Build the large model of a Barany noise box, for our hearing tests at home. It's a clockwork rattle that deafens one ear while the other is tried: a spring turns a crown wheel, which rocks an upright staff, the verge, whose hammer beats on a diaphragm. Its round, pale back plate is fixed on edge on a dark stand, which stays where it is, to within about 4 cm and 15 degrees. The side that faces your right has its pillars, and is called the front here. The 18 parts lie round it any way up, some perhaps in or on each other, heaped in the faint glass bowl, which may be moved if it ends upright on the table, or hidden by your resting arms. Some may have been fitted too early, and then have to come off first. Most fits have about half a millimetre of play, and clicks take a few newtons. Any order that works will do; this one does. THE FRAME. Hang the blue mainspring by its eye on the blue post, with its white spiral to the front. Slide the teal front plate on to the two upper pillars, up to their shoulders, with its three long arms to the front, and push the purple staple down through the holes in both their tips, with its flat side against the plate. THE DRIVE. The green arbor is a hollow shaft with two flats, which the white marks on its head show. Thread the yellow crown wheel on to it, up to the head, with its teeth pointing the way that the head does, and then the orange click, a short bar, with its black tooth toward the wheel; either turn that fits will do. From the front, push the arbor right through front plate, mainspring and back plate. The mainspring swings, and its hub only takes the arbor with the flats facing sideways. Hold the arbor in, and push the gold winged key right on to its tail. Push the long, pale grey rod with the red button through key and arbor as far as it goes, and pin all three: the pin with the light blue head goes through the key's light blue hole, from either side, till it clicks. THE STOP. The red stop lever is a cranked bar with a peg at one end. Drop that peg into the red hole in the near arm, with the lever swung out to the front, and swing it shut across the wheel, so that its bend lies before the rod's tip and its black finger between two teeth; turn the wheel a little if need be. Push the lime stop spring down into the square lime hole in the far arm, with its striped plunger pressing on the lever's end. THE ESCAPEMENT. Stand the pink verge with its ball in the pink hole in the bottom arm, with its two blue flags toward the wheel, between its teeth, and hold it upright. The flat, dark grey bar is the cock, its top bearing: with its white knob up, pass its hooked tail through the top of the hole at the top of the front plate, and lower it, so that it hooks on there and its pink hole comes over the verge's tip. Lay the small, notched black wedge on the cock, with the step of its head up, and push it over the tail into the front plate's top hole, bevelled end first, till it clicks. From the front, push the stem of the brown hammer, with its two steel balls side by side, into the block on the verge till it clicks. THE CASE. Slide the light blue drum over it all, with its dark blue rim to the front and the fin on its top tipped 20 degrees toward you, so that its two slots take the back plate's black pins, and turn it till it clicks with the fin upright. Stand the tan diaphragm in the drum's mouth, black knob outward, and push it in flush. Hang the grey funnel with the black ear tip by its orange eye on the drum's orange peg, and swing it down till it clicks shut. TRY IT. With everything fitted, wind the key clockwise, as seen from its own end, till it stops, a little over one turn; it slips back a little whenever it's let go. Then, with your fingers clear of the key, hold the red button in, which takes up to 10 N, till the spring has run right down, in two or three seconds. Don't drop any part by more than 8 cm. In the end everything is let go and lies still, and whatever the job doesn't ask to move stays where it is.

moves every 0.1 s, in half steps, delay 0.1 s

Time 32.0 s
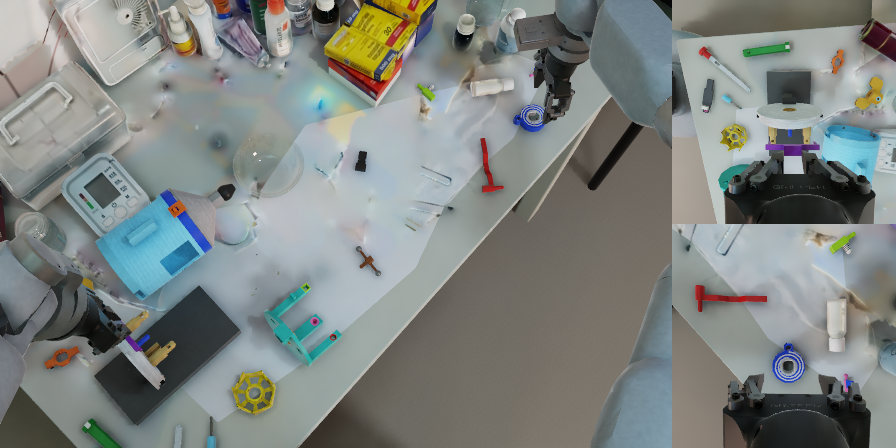C569 R585808419498600502488498599067e605699339 L431760313510599511432499573021e418631230

hold
hold
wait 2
R498518499
R497532496499498497500
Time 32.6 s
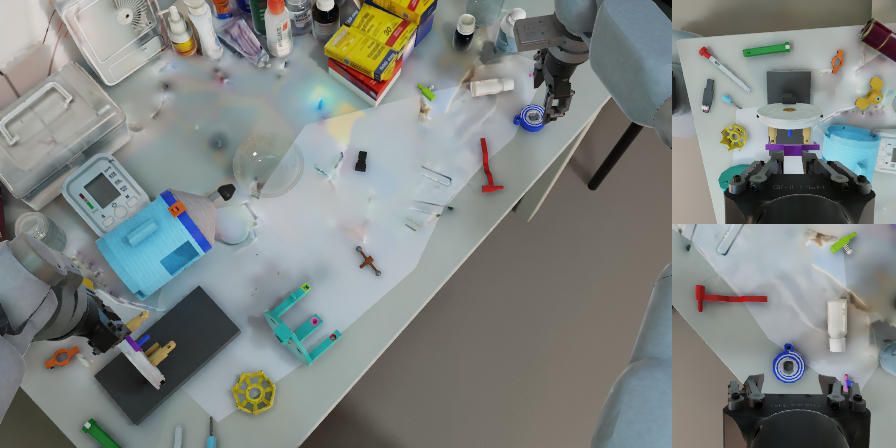C569 R585809419498600503488497599067e604700340 L431760313510599511432499573021e418631230

R499536493
R500524496
R504520497
R504518497
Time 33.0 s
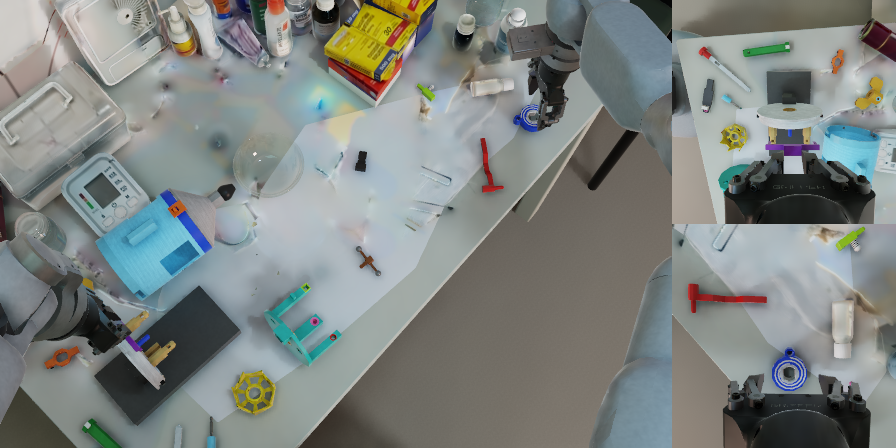C569 R584814418499600502487498599067e602702340 L431760313510599511432499573021e418631230

R502518496
R503518499
R501512498
R501512498
